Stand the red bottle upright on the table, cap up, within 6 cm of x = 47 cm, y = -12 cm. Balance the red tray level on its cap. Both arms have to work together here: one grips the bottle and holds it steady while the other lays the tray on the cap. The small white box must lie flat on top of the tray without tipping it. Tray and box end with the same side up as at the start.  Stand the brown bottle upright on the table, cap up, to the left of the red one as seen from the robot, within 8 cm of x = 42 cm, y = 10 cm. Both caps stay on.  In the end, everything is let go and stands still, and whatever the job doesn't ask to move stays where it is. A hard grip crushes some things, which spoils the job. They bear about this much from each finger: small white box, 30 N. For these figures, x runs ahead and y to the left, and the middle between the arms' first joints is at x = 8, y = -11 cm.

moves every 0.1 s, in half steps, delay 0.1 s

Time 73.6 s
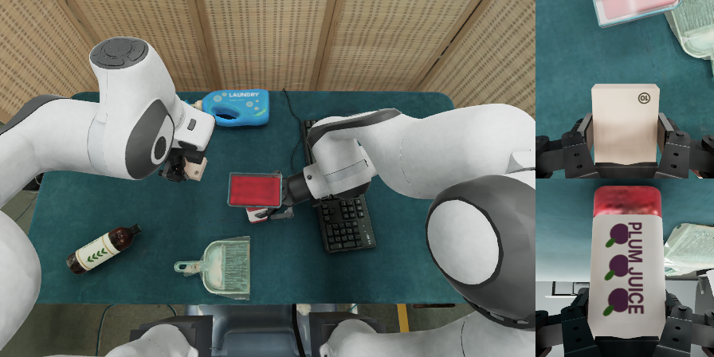C568 R491694305412543478525501403051e563564261 L456653317500600499476499403051e435549207

L578502473503484499500
L587502470503482499500
L570502476503486499500
L572502475503486499500
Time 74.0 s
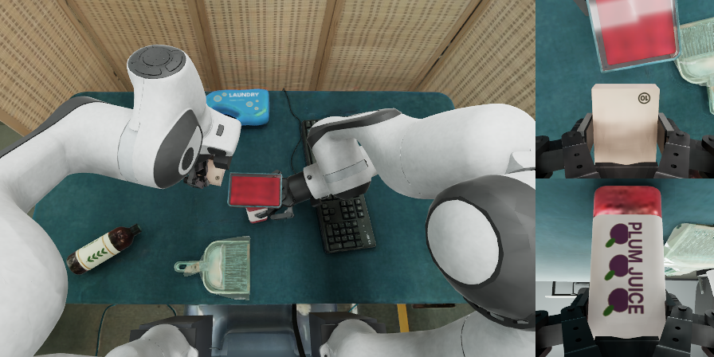C568 R491694305412543478525501403051e563564261 L468653313500600498481498402051e436549206

L576502476503484499500
L582502477503482499500
L571500483503484499500
L567502488503486499500
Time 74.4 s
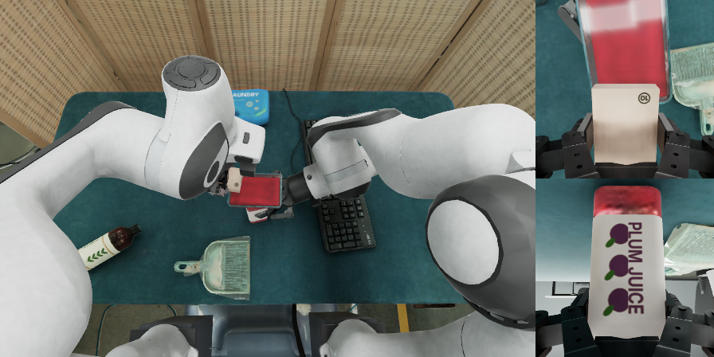C568 R491694305412543478525501403051e563564261 L478654309500600498486498401051e437549205

L558502495503488497500
L555502498503488497500
L549504500503490497500
L546504503503490497500
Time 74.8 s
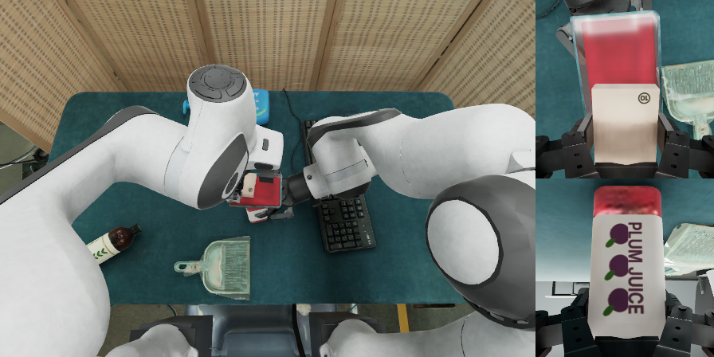C568 R491694305412543478525501403051e563564261 L484654306499600499489499401051e438549205

L541506505501490496500
L534506507501492496500
L529510509501492498500
L529516509501492498500
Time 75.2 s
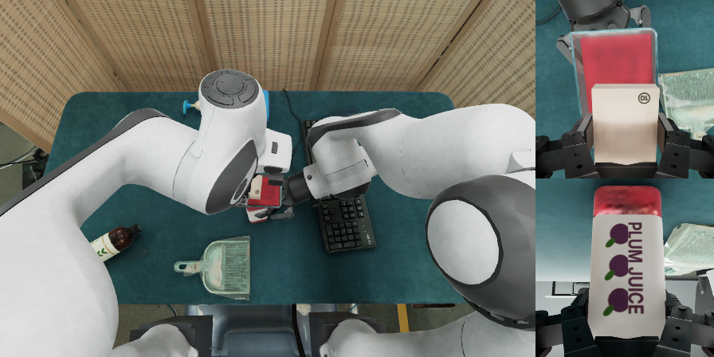C568 R491694305412543478525501403051e563564261 L487654305499600500491500400051e438549205

L530520510501492498500
L530524510499494497500
L528522511499494497500
L523518511500494496500
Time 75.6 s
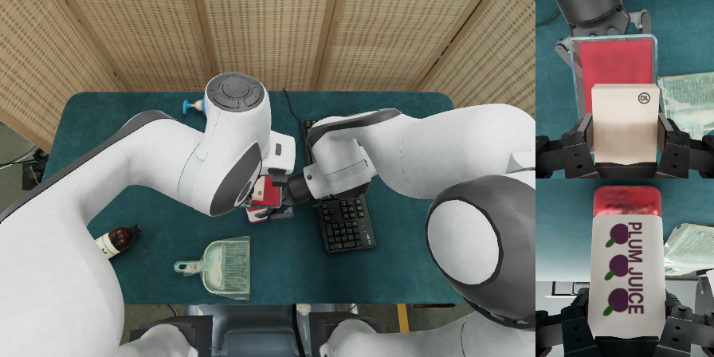C568 R491694305412543478525501403051e563564261 L488655305499600499492499400051e438549205

L521512513501494496500
L521510513501494496500
L519508512501494498500
L520508510501494498500
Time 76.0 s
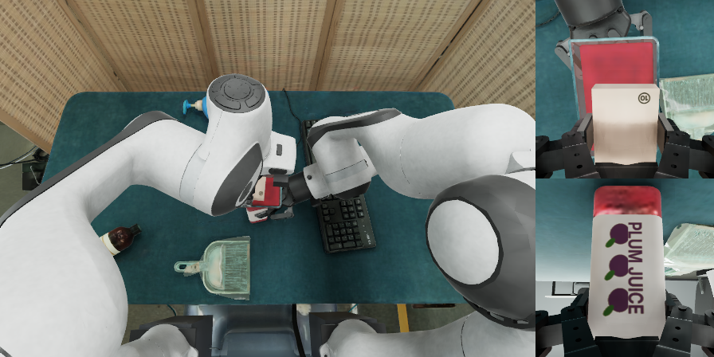C568 R491694305412543478525501403051e563564261 L489656305500600500493500400051e439549207

L516508508
L512506509
L503504508
L497500507
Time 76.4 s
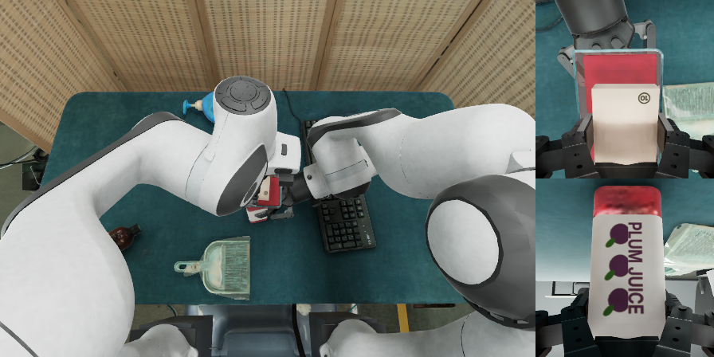C568 R491694305412543478525501403051e563564261 L492657306501600499495500400051e439549208

L494498504
L495496502
L496496499
L496498499
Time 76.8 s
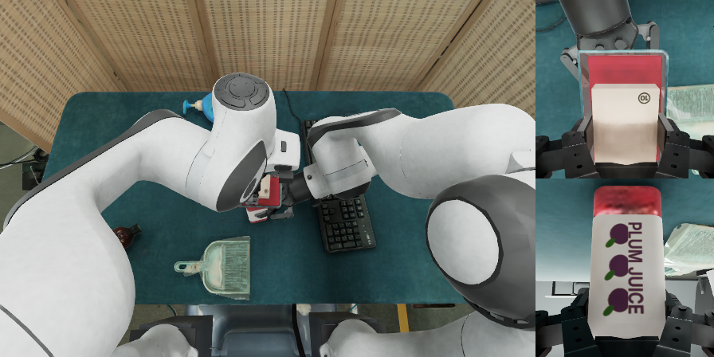C568 R491694305412543478525501403051e563564261 L492657307501600499495499400051e439549210

L494498498
L494498498
L494498500
L494498498
L494498498
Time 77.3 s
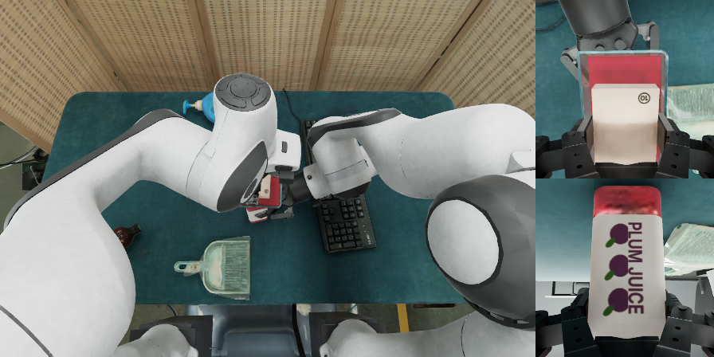C568 R491694305412543478525501403051e563564261 L492657307501600500494500400051e439549210

L496498499
L497498497
L497498497
L497498497
L497498497
L497498497
L497500497
L497504497
L497508497
L496514499
L498520499
L500524500
L501524503
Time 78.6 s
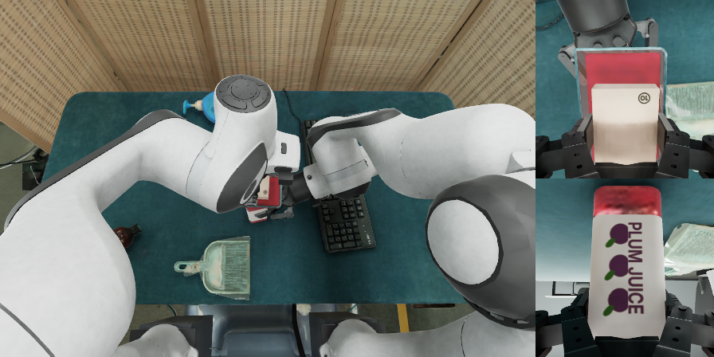C568 R491694306412543478525501403051e563564261 L491658306500600499495499400051e439549210

L503526503
L505524504
L505522504
L507520505
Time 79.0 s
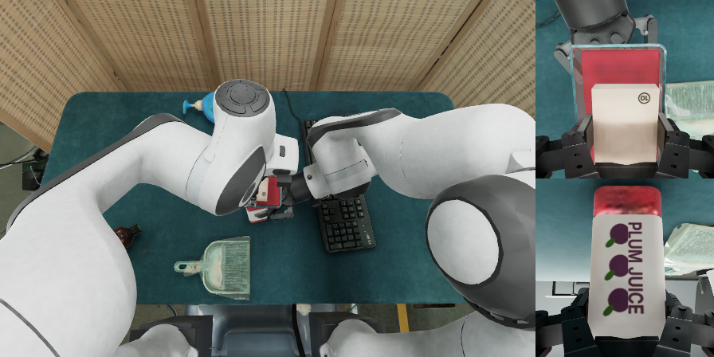C568 R491694306412543478525501403051e563564261 L490659306500600499495499400051e439549210

L506518507
L508516507
L508516507
L509514506
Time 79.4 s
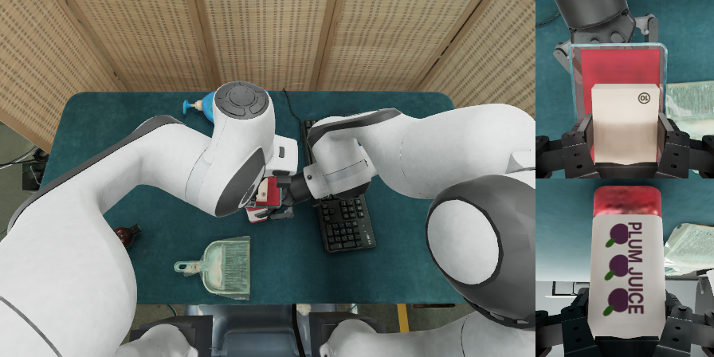C568 R491694306412543478525501403051e563564261 L490660306500600500495500400051e439549210

L507512505
L505508504
L503504503
hold
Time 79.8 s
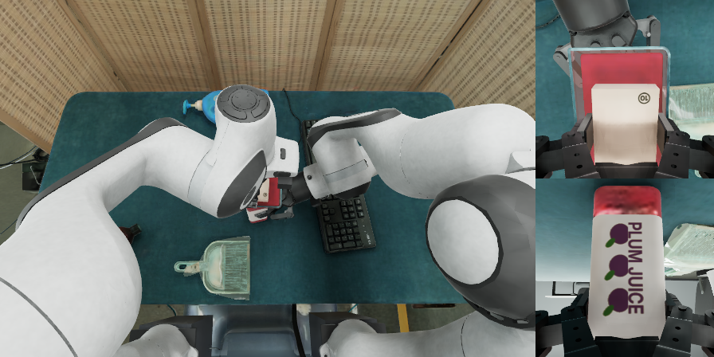C568 R491694306412543478525501403051e563564261 L491661306500600500494500400051e439549211

hold
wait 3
R500500500500500500534 L500500500500500500534
R500500500500500500534 L500498500500500500534
R500500500500500500534 L500498500500500500534
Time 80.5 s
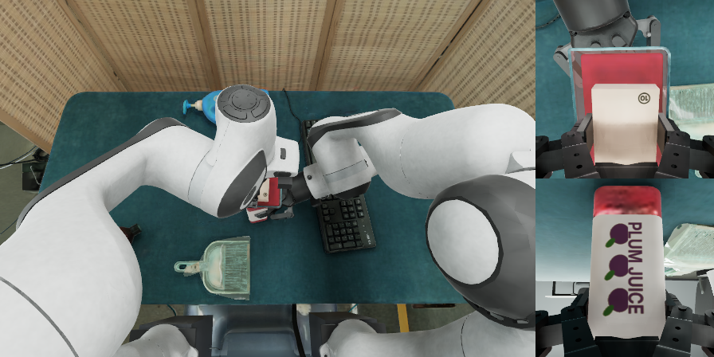C568 R491694306412543478525501403059e563564261 L491662306500600500494500400062e439549211

R500500500500500500526 L498496499500500500523
R501502496500500500513 L498472499500500500511
R500502494 L496450499
R510498497 L481424494499498502500
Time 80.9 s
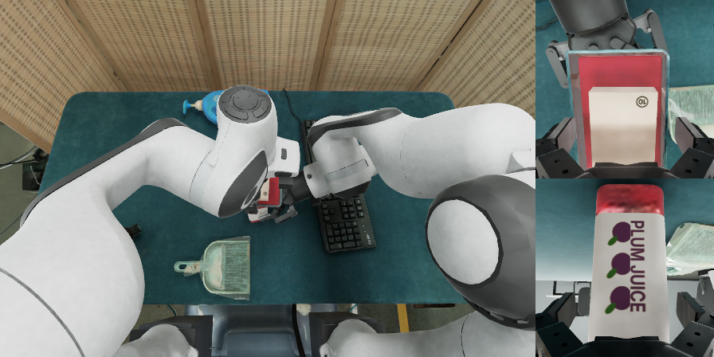C568 R491693306412543478525501403085e563564261 L492661307501600500494500400085e439549211

R520492499 L461406489497494503500
R528490500 L448400484497492503500
R545480505 L425418477498490506500
R559472508 L407440470496488505500
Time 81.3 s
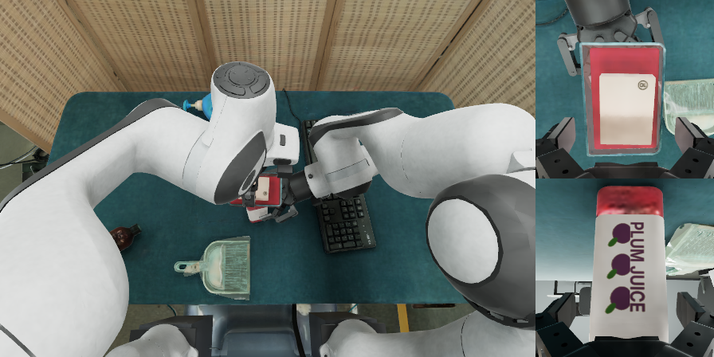C568 R492693307412542479524501403085e563564261 L488651308499600498498498400085e438549208

R572464509 L394462463495488507500
R578458509 L386476461493488506500
R579456508500496496500 L384484456493490506500
R578456505498496495500 L385488454493490506500
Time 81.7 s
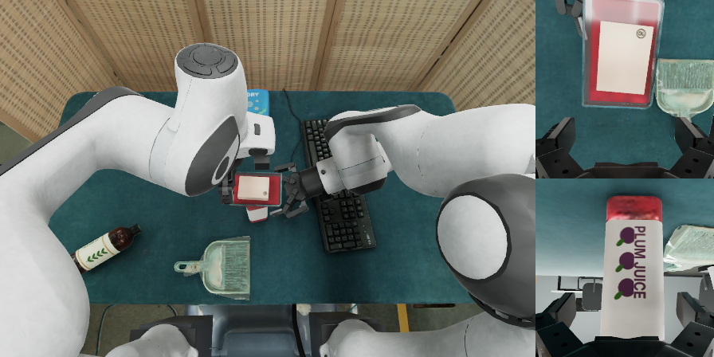C568 R501690310411540480523503403085e565563259 L474648306495600494507494400085e436550203

R558464499497496492500 L416488458497496503500
R553468497497496492500 L418486457497496503500
R550470494497494492500 L414486455497496503500
R552468495494494493500 L401486452496494505500
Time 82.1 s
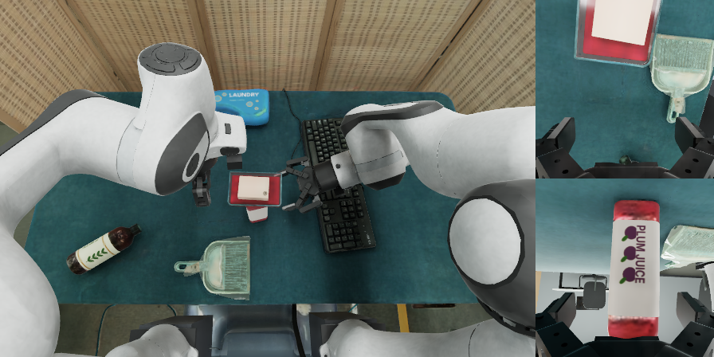C568 R507686312411541480523504403085e567561257 L462648304493599490513491401085e436550199

R543472494494496493500 L422488458
R539476494494498493500 L420494458497496501500
R534480490494496493500 L417502454495496502500
R532480489494496493500 L407510452494494504500
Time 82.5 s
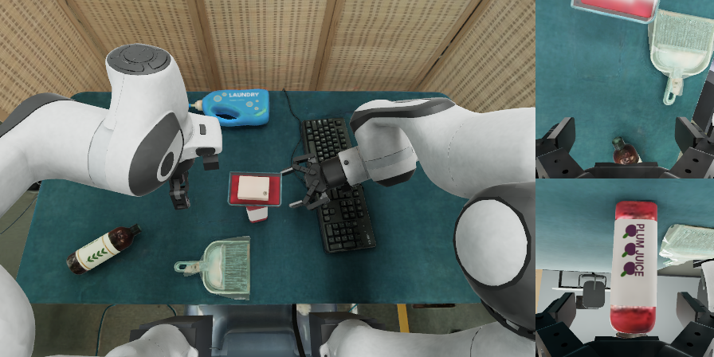C568 R511684313411540480523504403085e568561256 L451649302490599488519490402085e435550197

R529482488495496491500 L403522451492492503500
R524484488495496491500 L405530452493492502500
R520484487495496491500 L409536453493492502500
R519486486494496493500 L412542456495492502500
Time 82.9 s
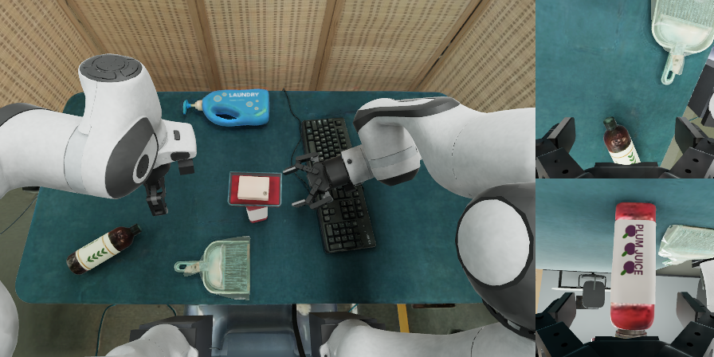C568 R513684313411540480523504403085e568561255 L437654298487598482527486405085e435550197

R519486486494496493500 L417548461495492502500
R519488486494496493500 L420552464495492502500
R517488490496498494500 L445540472
R511490494 L446542474496496500500
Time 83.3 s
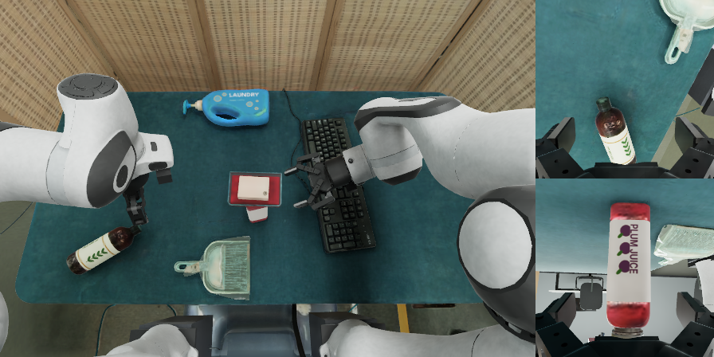C568 R514683312412542478525501403085e568560254 L425660295485597479533485407085e436550198

R505494493 L442546477494494500500
R500500494 L430554475493492502500
R498504493 L422562474493488502500
R498506493 L420564473493488502500
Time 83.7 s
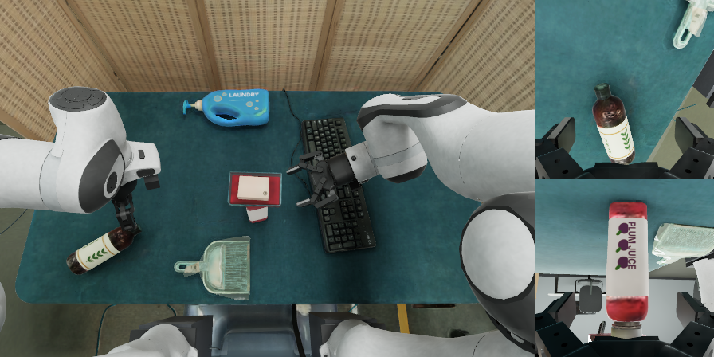C568 R515681312412543478525501403085e567559253 L415667293483596476537484409085e435550203

R498506495 L422564474492486503500
R499504497 L449546478493490502500
L449546478493490502500
L443546480495488502500
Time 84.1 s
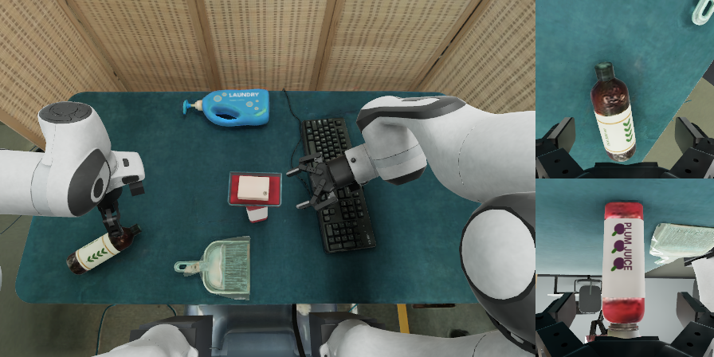C568 R515682311412542477525500403085e567559253 L405675290483594472543481412085e433549210

L435548479495488502500
L447540481495488502500
L454538482496490500500
L461532485496492500500
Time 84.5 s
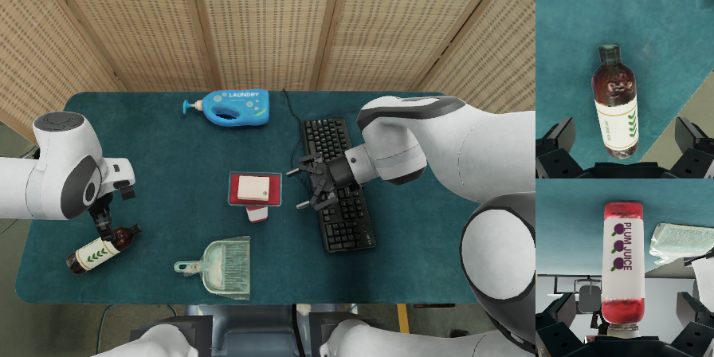C568 R515682311412542477525500403085e567559253 L397682288482593469548480414085e431549216

L464526488497492501500
L465520490497492501500
L469516492497494501500
L474510494497494501500
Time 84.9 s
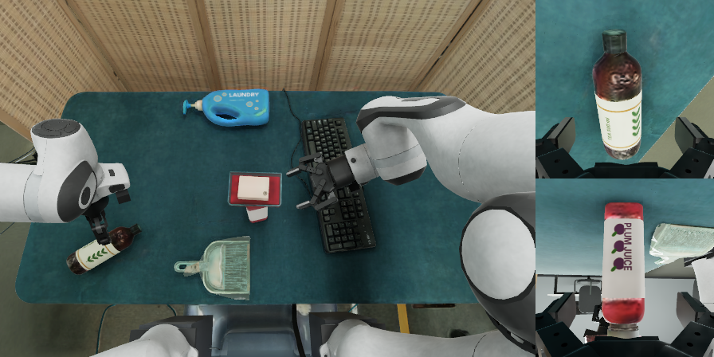C568 R515682311412543478525500403085e567559253 L392686287482593467550480416085e429549221

L478508496
L481508494
L479508494
L477510493498496499500
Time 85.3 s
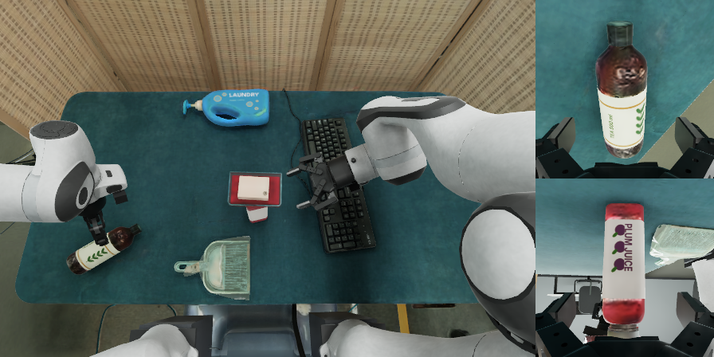C568 R515682311412543478525501403085e567559253 L390687287482592466551479417085e428550223

L479508494
L484504496
L489502496
L493498497
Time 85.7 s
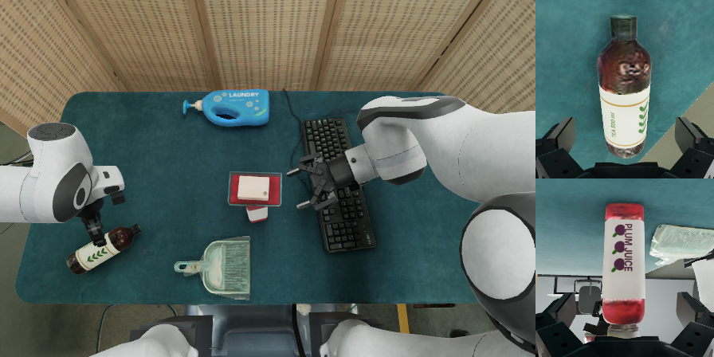C568 R515682311412543478525501403085e567559253 L388689286482592465552479417085e427550224

L493496497
L493496497
L493496495
L495498496
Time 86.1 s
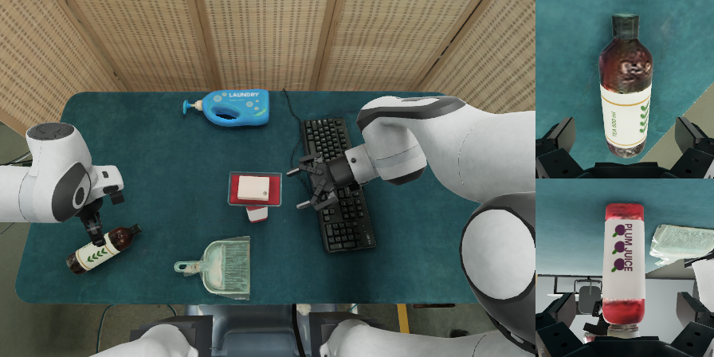C568 R515682311412543478525501403085e567559253 L388688286483592465553479418085e426550225

L499498497
hold
hold
hold
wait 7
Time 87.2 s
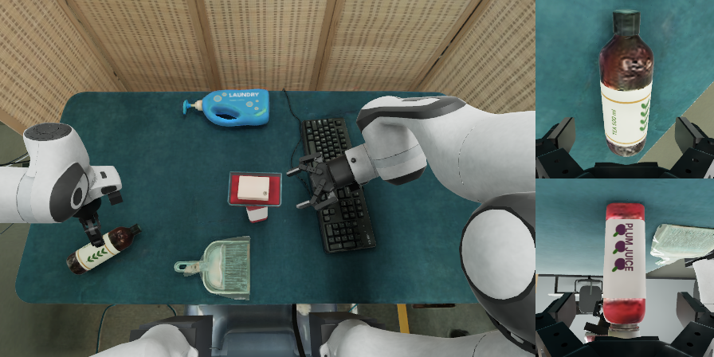C568 R515682312412543478525501403085e567559253 L387688286483592465553479418085e426550225

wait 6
L497516492
L493532484
L485560479
L480582475
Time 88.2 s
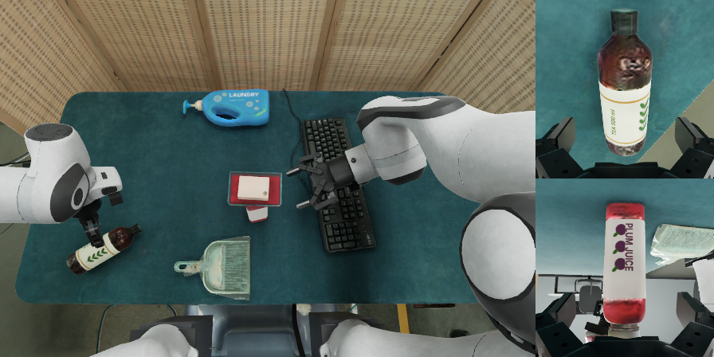C568 R515682312412543478525501403085e567559253 L387690285482592465552478417085e425550226

L479592477
L484578481
L487570484502494501500
L488558487502494501500
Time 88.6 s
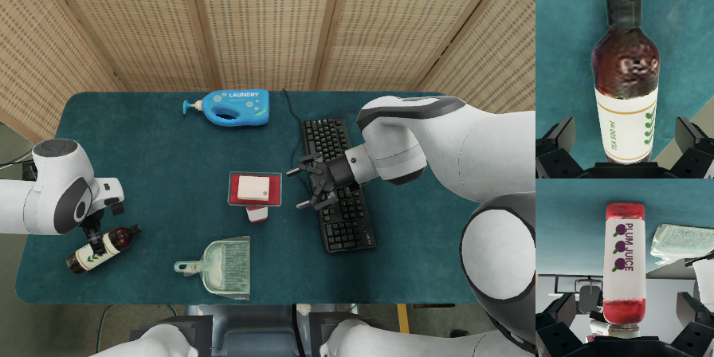C568 R515682312412543478525501403085e567559253 L385699282483592464551477417085e422552232

L488552487504494501500
L491546486504494501500
L493542486504494501500
L494538487504494501500
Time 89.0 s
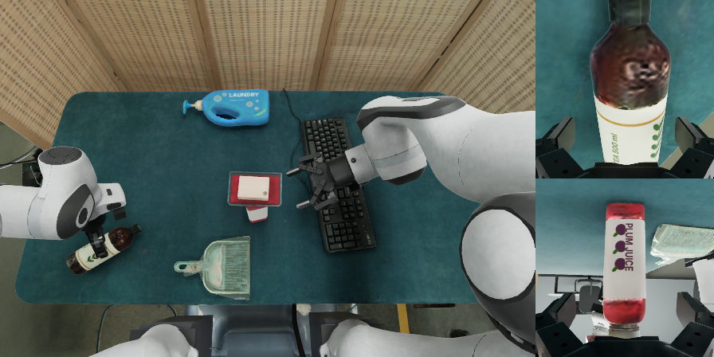C568 R515682312412543478525501403085e567559253 L383704281482592464551478417085e420553236

L496534488504494501500
L499532487504494501500
L503528482502494501500
L505526483503494499500
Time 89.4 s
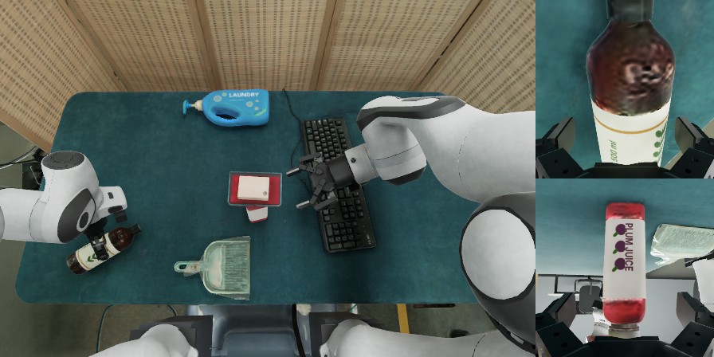C568 R515682312412543478525501403085e567559253 L383706279482592464551478417085e419554237

L503522486504494500500
L502520490504494500500
L498518493504494501500
L498518493504494501500
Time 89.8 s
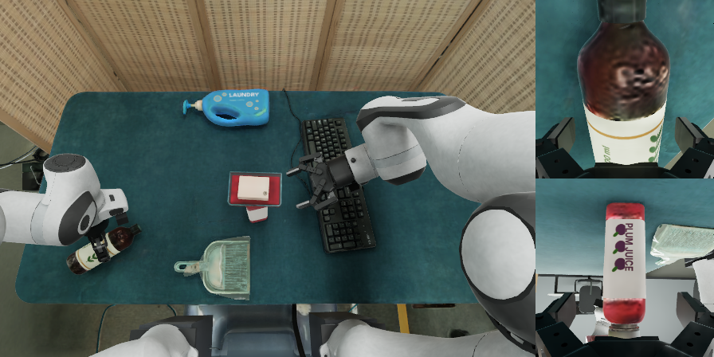C568 R515682312412543478525501403085e567559253 L383707278482592464551477417085e419554238

L500518494504494501500
L500516494503494499500
L501512496
L500506500
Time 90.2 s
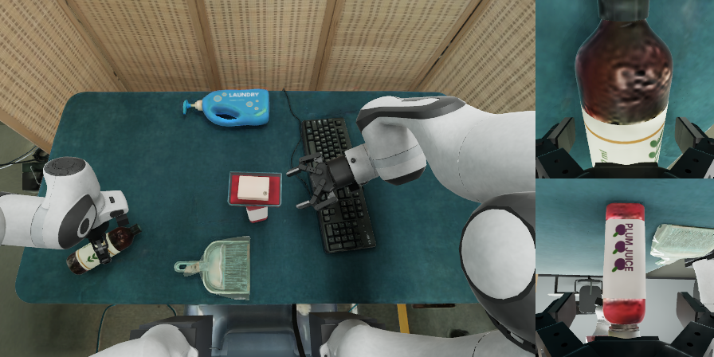C568 R515682311412543478525501403085e567559253 L383709277483592465553478418085e418554238

hold
L503498503
L502498505
L502498505
L500498504
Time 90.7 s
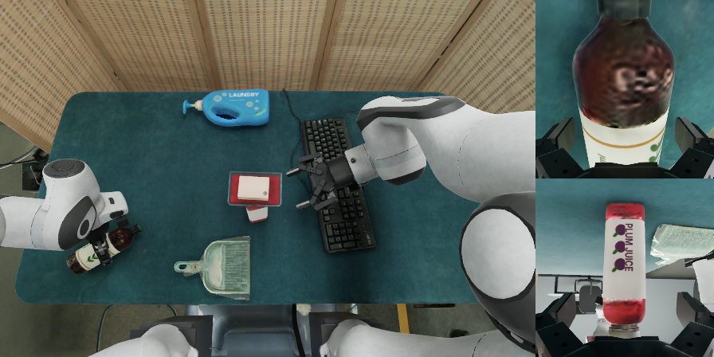C568 R515682311412542478525501403085e567559253 L383709277483592465553478418085e418555239

L499498502
L499496502
hold
hold
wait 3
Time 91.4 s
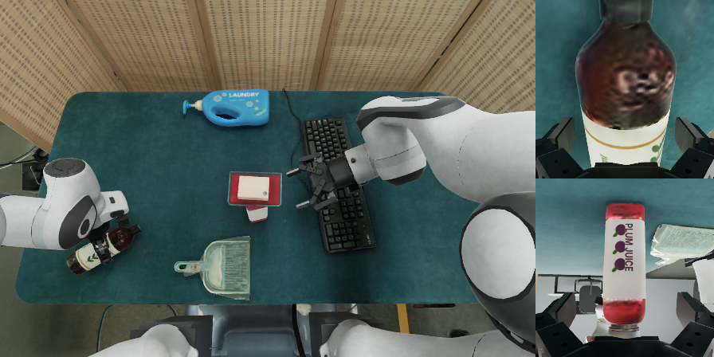C568 R515682312412543478525501403085e567559253 L383709278483592465553479418085e418555239

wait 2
L501498498500500500460
L501498498500500500460
L501498498500500500460
L501498498500500500460
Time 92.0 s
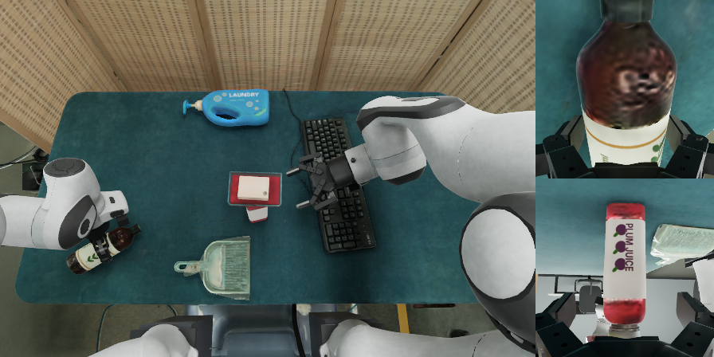C568 R515682312412543478525501403085e567559253 L383709278483592465553479418059e418554239

L501498498500500500460
L501500498500500500460
L501500498500500500460
L501500498500500500460
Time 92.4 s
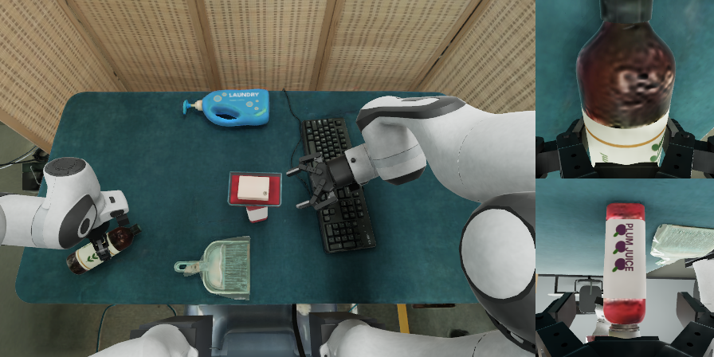C568 R515682312412543478525501403085e567559253 L383709278483592465553479418056e418554239

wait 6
L501480498502502494490
L501462498504502491490
L503436499510506474490
L503414499517510462490
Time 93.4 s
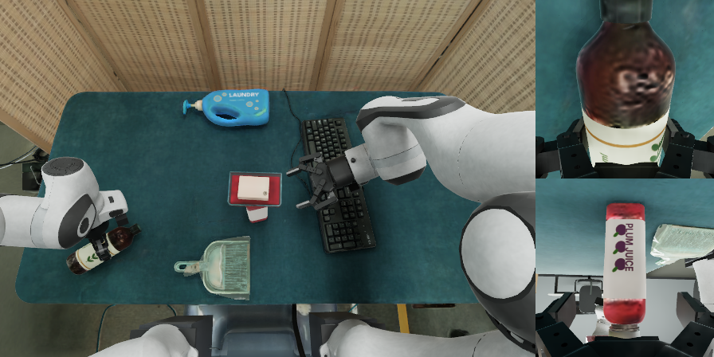C568 R515682312412543478525501403085e567559253 L384708278487593465552476418056e419554236

L506396502522512455490
L508388501525514452490
L528396505525514452490
L547408512526514450490
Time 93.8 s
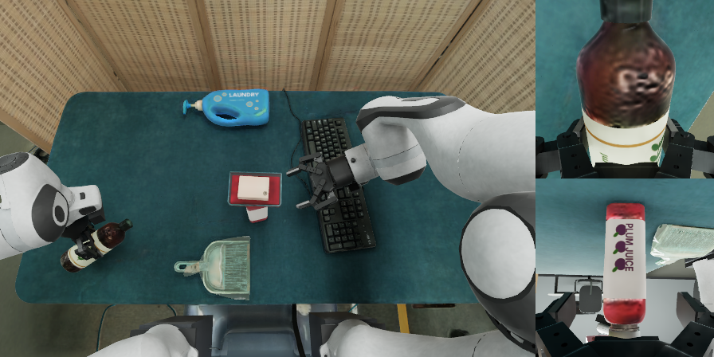C568 R515682312412543478525501403085e567559253 L384695278509596473542472414056e422551225

L566430524526514450490
L576446532527514448490
L581462539527516448490
L584470544527516448490
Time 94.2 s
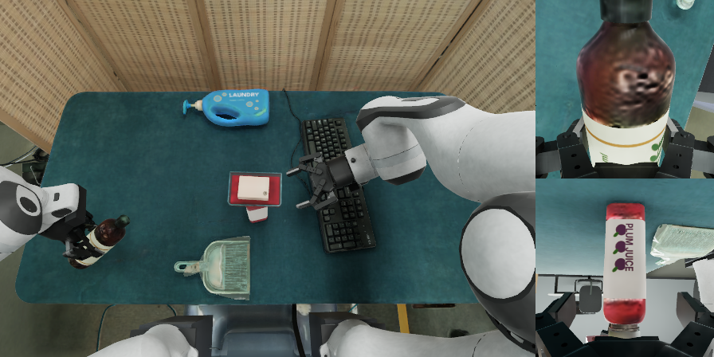C568 R515682312412543478525501403085e567559253 L394688280532593483531472409056e425549218

L582474548525514448490
L580478549525514448490
L577482550525514448490
L574488551523514447490
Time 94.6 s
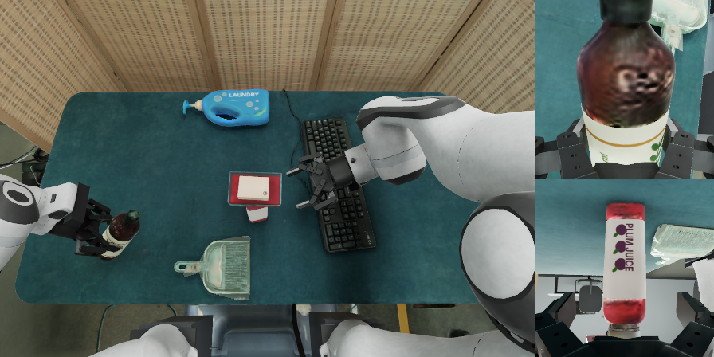C568 R515682312412543478525501403085e567559253 L408685284555583491518477404056e424550219

L572492552523514447490
L572492552523514447490
L571494554523514447490
L571494554523514447490
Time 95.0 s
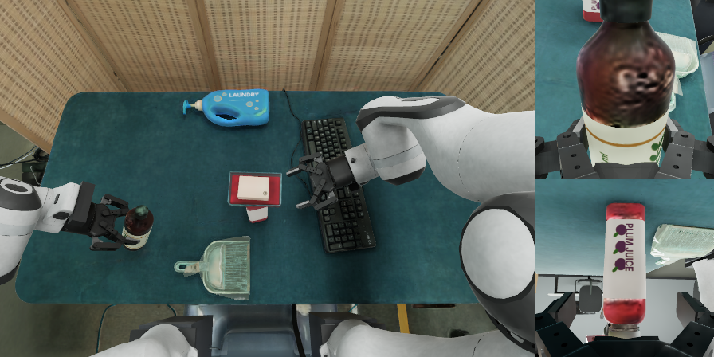C568 R515682312412543478525501403085e567559253 L420683288574567495507484402056e420551227

L571496554523514447490
L572498552523512447490
L566514556521512452490
L560526556519510458490
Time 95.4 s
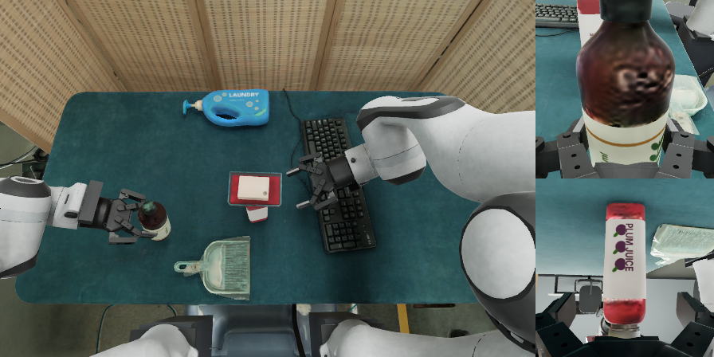C568 R515682312412543478525501403085e567559253 L431683292588547496499493400056e417555239

L550532554516508465490
L532536545511506477490
L516536534508504486490
L507530526506500491490
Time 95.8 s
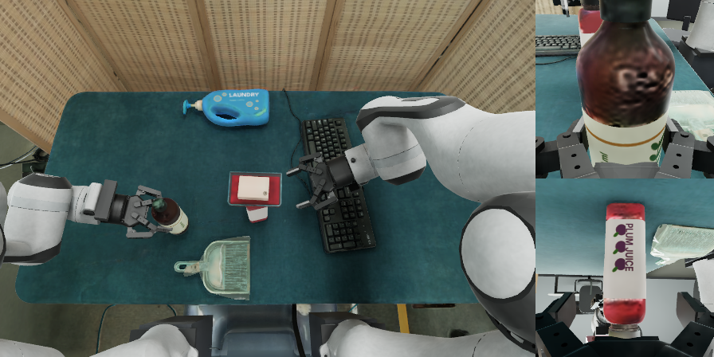C568 R515682312412543478525501403085e567559253 L437689296593536494494497400056e413561251

L504518523507500492490
L502512522507498494490
L503512520507498494490
L503512520506498496490
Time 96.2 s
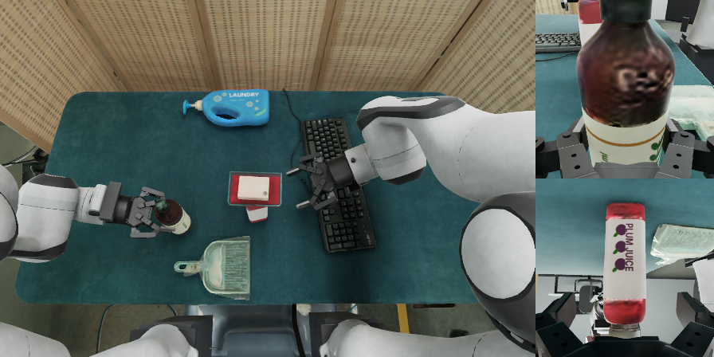C568 R515682312412543478525501403085e567559253 L437692297593535494494497400056e412564255

L502512516506500496490
L503512510506500496490
L503510510508498497490
L502508512508498497490
